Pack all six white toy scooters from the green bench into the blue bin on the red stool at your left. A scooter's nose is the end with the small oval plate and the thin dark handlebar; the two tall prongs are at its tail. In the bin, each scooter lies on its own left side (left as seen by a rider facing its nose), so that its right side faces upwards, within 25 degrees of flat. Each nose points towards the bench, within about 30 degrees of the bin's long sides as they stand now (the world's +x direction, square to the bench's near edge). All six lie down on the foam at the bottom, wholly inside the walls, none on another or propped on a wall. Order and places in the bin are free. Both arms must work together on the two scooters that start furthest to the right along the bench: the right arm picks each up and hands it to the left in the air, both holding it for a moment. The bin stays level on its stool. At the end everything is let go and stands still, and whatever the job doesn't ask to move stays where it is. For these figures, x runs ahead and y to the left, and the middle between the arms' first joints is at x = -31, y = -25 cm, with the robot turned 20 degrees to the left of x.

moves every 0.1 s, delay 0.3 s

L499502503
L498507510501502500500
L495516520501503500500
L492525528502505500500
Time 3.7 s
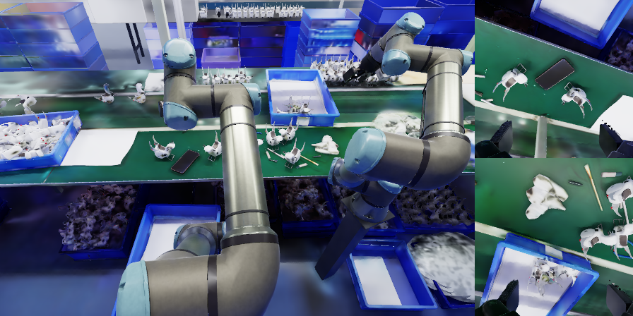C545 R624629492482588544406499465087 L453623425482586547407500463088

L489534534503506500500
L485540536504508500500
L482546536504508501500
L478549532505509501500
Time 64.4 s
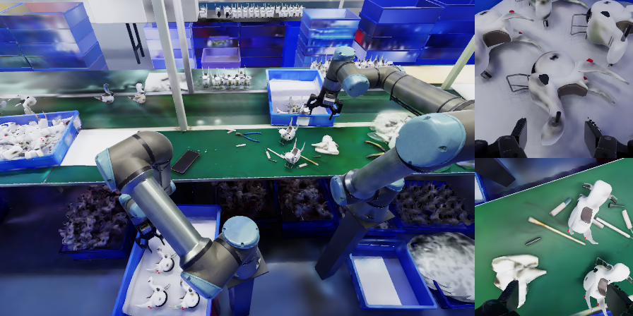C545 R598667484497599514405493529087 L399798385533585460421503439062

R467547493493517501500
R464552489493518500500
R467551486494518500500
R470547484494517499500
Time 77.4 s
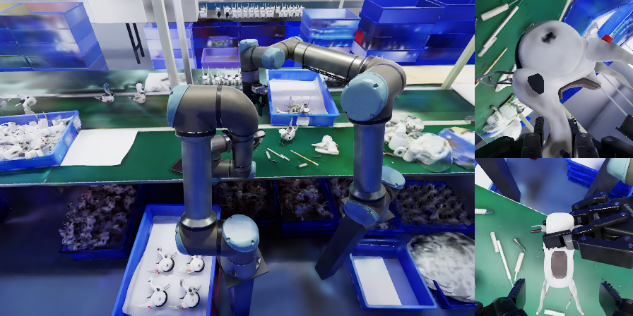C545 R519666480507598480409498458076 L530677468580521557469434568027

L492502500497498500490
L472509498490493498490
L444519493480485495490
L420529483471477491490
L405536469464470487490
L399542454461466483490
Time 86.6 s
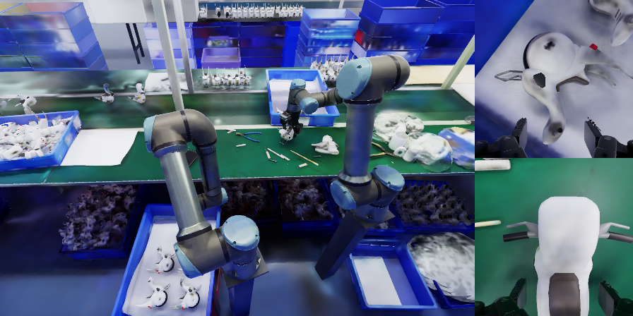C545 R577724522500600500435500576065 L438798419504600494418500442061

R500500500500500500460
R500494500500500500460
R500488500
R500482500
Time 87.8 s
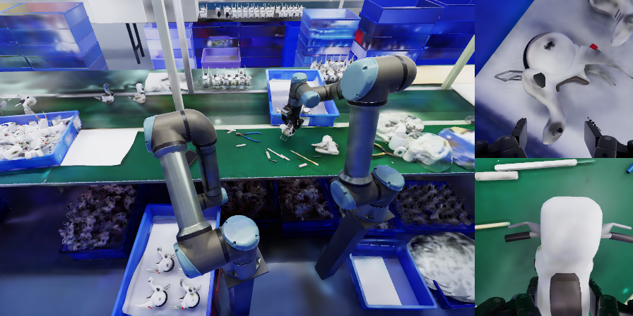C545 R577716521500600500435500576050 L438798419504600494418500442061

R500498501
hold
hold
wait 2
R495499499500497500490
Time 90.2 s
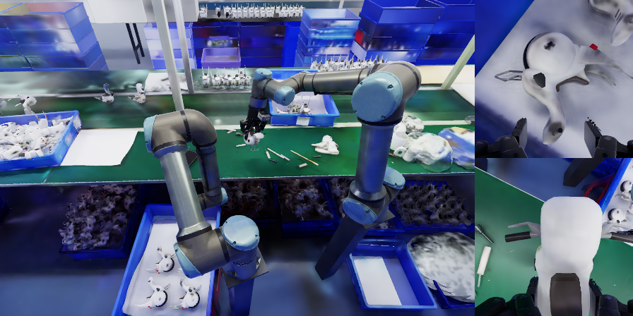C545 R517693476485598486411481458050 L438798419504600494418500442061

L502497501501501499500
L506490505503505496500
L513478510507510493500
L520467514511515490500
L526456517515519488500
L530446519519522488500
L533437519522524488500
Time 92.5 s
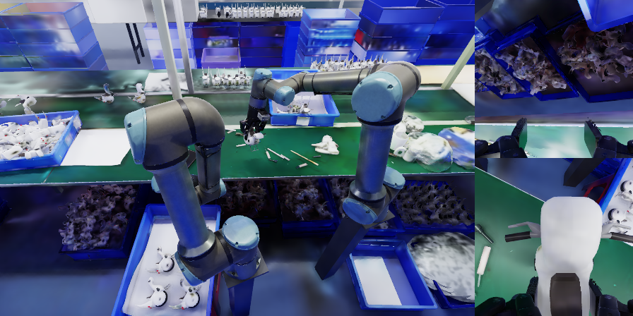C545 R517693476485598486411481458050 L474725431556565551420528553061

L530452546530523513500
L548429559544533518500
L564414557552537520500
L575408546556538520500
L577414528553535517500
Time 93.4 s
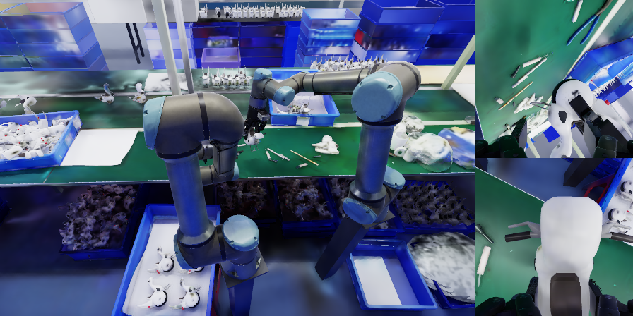C545 R517693476485598486411481458050 L507682457575534556472439574061

hold
hold
hold
hold
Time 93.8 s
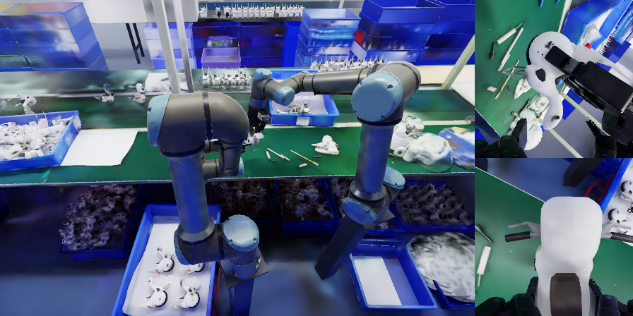C545 R517693476485598486411481458050 L515674458580528553484425564061

L508504507
L526512522501500500500
L544518534502500500500
L542517530
L523509515
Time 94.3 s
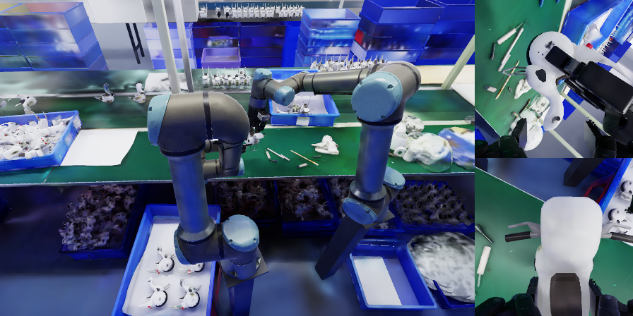C545 R517693476485598486411481458050 L517675459580528553484425564061

L506503504
hold
hold
hold
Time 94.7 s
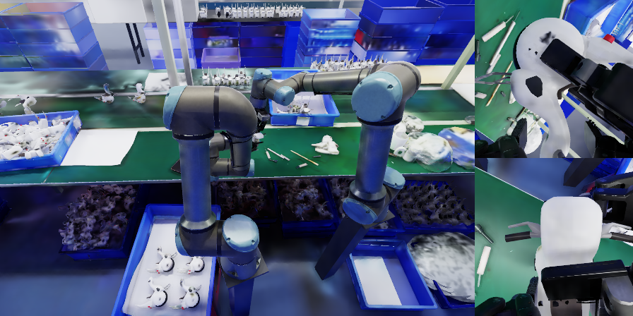C545 R517693476485598486411481458050 L529680468580527553484424563061

L500500500500500499460
L500500500500500499460
L500500500500500500460
L500500500500500500460
L500499500501500500473
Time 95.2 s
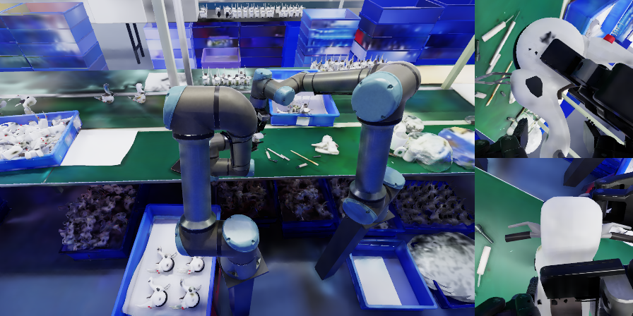C545 R517693476485598486411481458050 L529680468580527553483424563051

L500499500501500500473
L500500500500500500473
hold
hold
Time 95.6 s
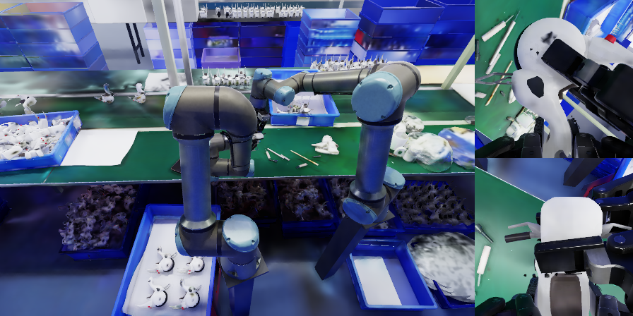C545 R517693476485598486411481458050 L529680468580526553483424563027

hold
hold
hold
R500500500500500500526
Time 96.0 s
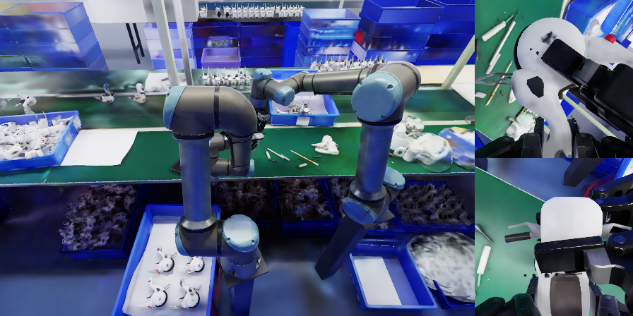C545 R517693476485598486411481458050 L529680468580527553483424563027

R500499500500500500526
R500499500500500500526
R500499500500500500519
R499499500500500500505
hold
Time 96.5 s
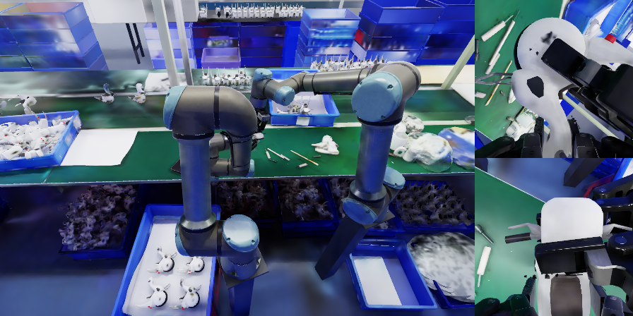C545 R517693476485598486411481458063 L529680468580526553483424563027

hold
hold
hold
R502484504
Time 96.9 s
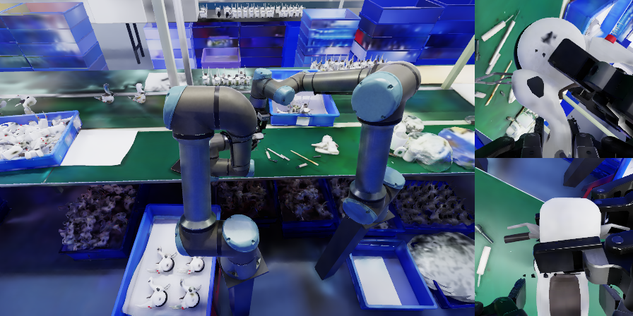C545 R517692476485598486411481458075 L529680468580526553483424563027

R506447511
R512412514
R513417510
R509455504
R503488501
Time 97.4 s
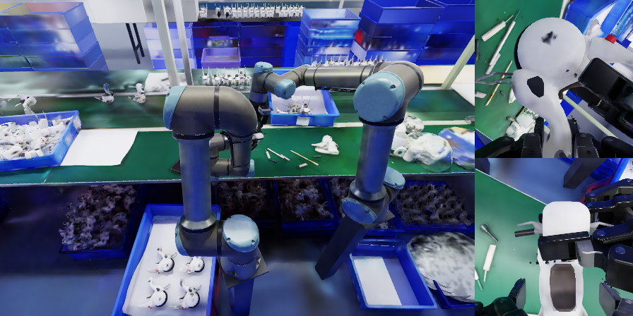C545 R518682478486598485411481458075 L529680468580526553483424563027

hold
hold
hold
hold
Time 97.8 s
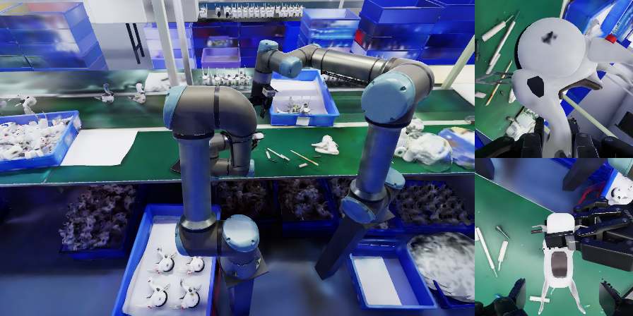C545 R521666479486598486411481458075 L529680468580527553483424563027

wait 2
L489503501497496500490
L457512502490486499490
L413525499480472498490
L375539485471460496490
L355549462465451493490
L405533467477467495490
L409536450477465493490
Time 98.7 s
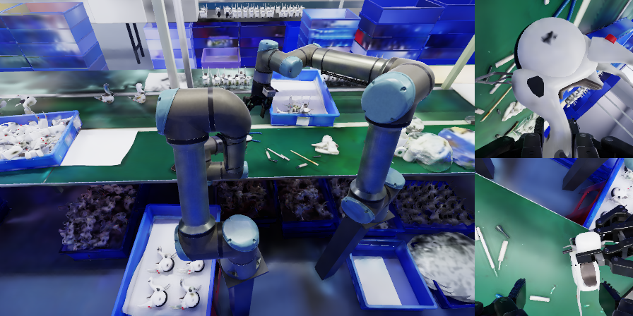C545 R521665479485598486411481458075 L508686468567536565467436569027

L408542430476462491490
L421536437479466492490
L443531437483471493490
L456528439485474493490
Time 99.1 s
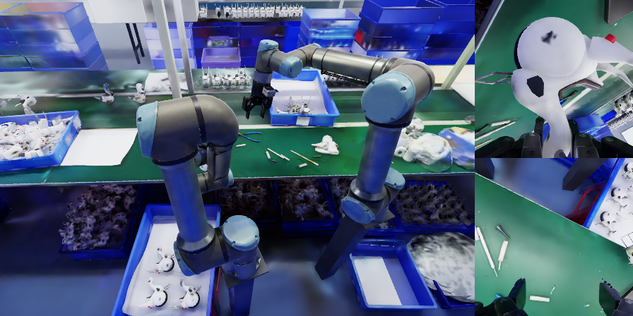C545 R521665479485598486411481458075 L468701453535557575430464561026

L456527436486474493490
L483511471494489497490
L497502493
hold
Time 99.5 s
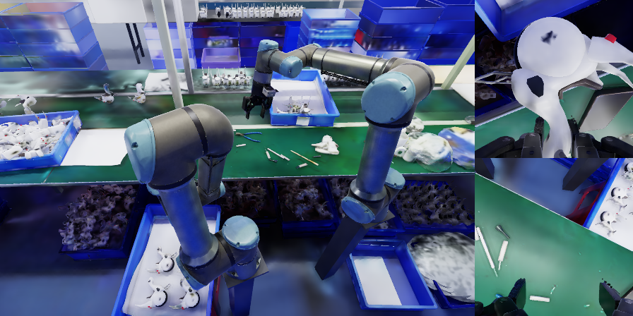C545 R521665479485598486411481458075 L444714428512572568407484534026

hold
hold
L496504502498499499490
L485518506494494496490
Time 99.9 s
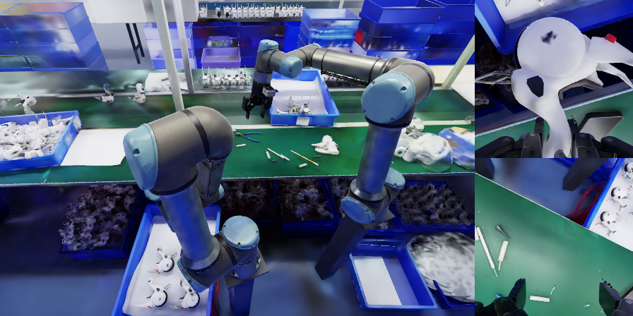C545 R521665479485598486411481458075 L442716424509574567405486528026

L470538511489487492490
L457560514483480489490
L448578513478475488490
L445594508475471488490
L446605501474468489490
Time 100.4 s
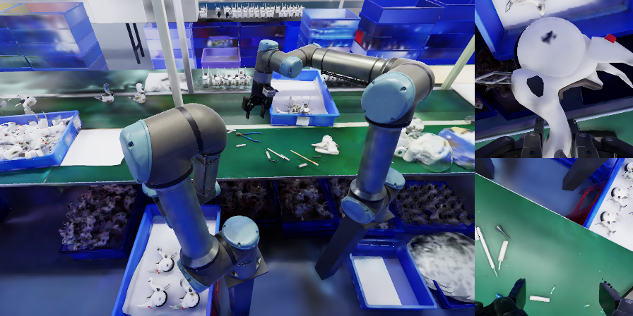C545 R521665479485598486411481458075 L435724426508579560402495519026

L451611493474468491490
L458610485474470494490
L467603479476473496490
L475589477479477498490
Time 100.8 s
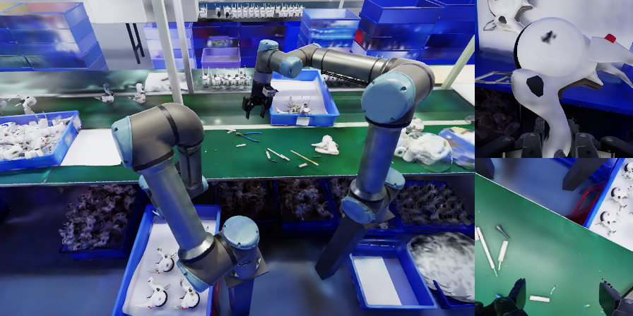C545 R521665479485598486411481458075 L415759429502594534402509481026

L483570479484482500490
L491544485490489501490
L497520492496495500490
L500505498
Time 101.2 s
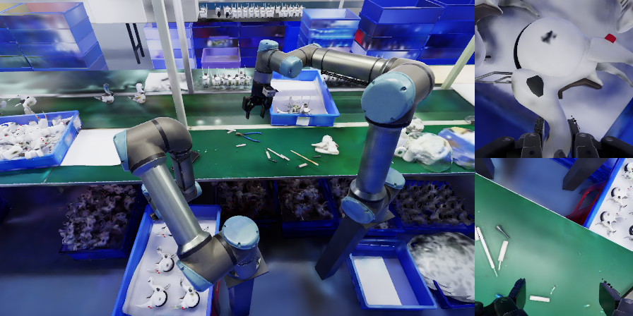C545 R521665479485598486411481458075 L403795422500600506414503448026

hold
hold
hold
L500506500
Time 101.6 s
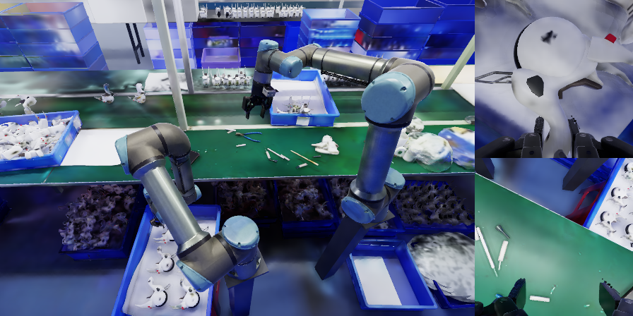C545 R521665479485598486411481458075 L401802420499600500418499442026

L500517500
L500521501
L500514500
L500504500
hold
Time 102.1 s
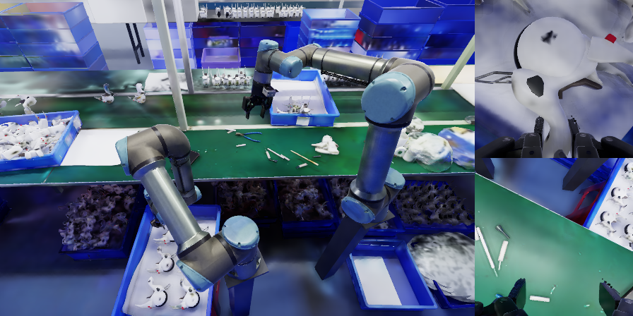C545 R521665479485598486411481458075 L401806420499600500418499442026

hold
hold
L500500500499500500536
L500500500499500500536
L500500500499500500536
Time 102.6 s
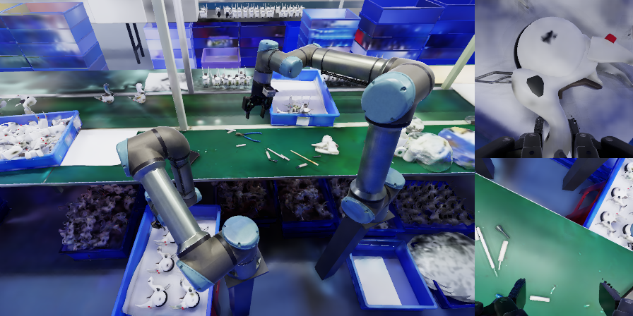C545 R521665479485598486411481458075 L401808420499600500418499442026

L500499501500500500525
L500493501500500500512
L500487501
L500483500
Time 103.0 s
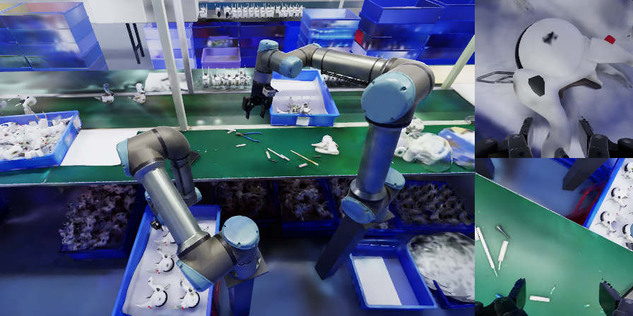C545 R521665479485598486411481458075 L402808419499600499418499442056

L500484500
L501484500
L501483500
L501485500
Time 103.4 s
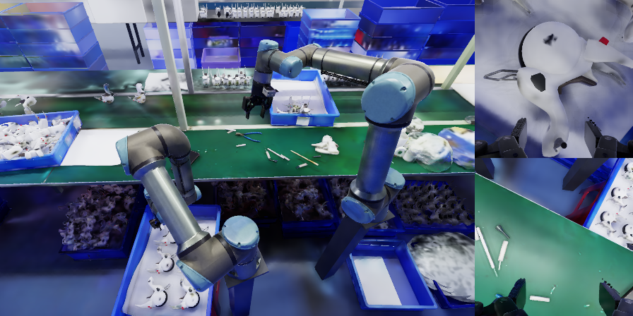C545 R521665479485598486411481458075 L401804420499600499418499442062

L500491500
L500498500
hold
hold
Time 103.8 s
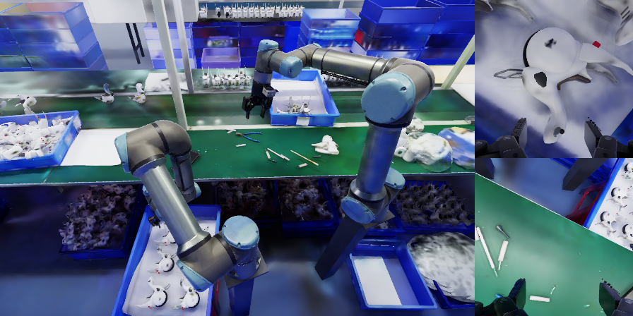C545 R521665479485598486411481458075 L401798420499600499418499442062

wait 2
L500493500
L497473499
L494446498
L493424494
L496413488
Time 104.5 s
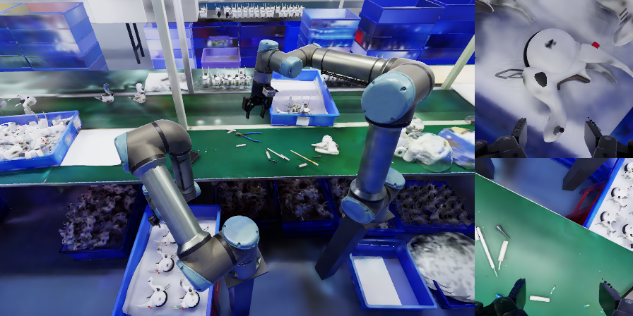C545 R521665479485598486411481458075 L401796420499600499418499442062

L500411481
L504419478
L506436479
L505459485
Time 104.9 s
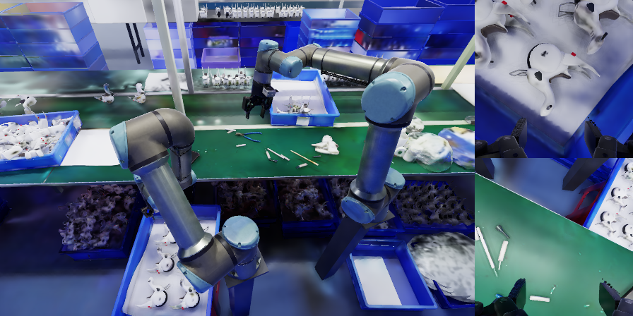C545 R521665479485598486411481458075 L400770417500600499418499442062

L502482492
L501496497
hold
hold
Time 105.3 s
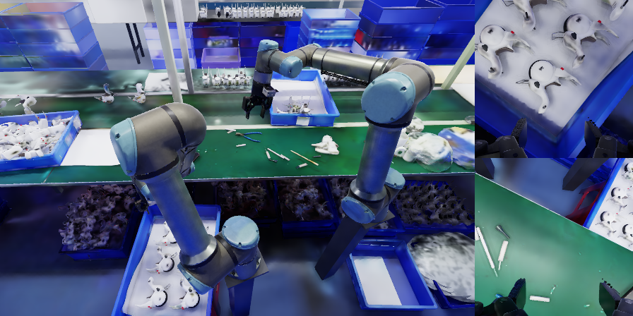C545 R521665479485598486411481458075 L401748410499600499418499442062

hold
hold
hold
hold
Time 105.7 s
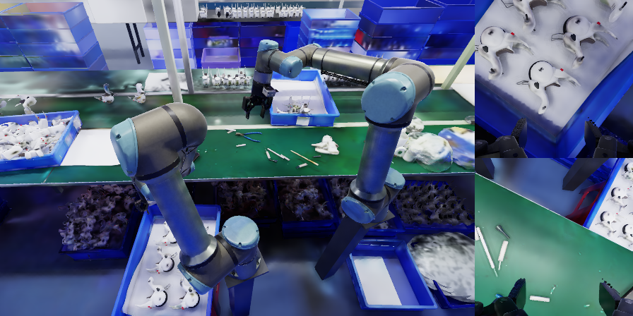C545 R521665479485598486411481458075 L402748410499600499418499442062

hold
hold
hold
hold
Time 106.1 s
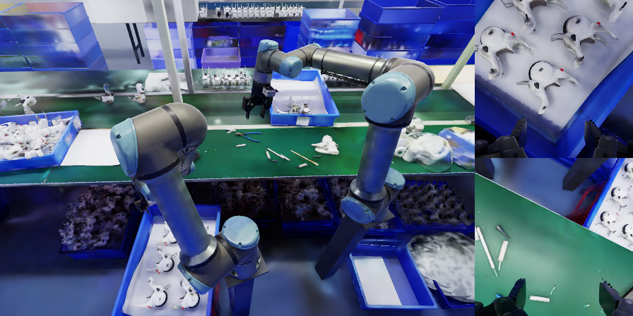C545 R521665479485598486411481458075 L402748410499600499418499442062

hold
hold
hold
hold
